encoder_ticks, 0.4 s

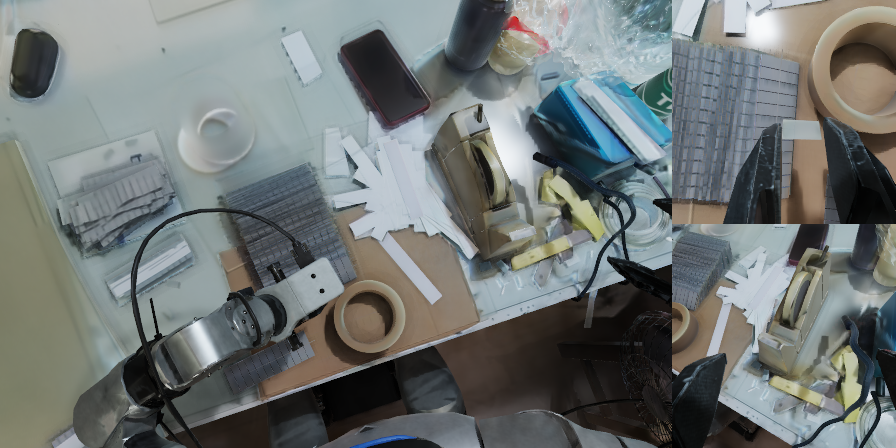R joints 45 -66 -81 -4 44 47 85, 160 -350 234, 70 42 -57, 47 -88 -8, 82. L joints -66 49 -39 -33 -81 82 -2, 222 8 87, 13 -55 -83, -98 -21 -1, 20. Camera 157 1 837, 19 -6 -98, -31 -95 0
2555,1294,1123,2005,2545,2582,3010,82,1303,2606,1600,1671,1123,2985,2028,20

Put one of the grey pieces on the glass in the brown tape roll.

2555,1294,1123,2005,2545,2582,3010,82,1230,2399,1376,1725,1182,2921,2060,15
